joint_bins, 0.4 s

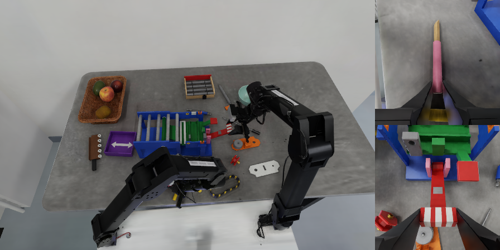R joints 4 104 79 -57 -33 -81, 356 -187 101, 3 51 -86, 100 -4 1, 48. L joints -71 132 87 -84 -26 -151, 164 75 14, 24 67 -70, 94 -34 -1, 12. Camera -134 23 865, 57 -4 -82, -8 -100 -1

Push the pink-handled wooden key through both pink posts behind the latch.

133 129 125 135 129 134 8 128 128 128 128 128 128 0
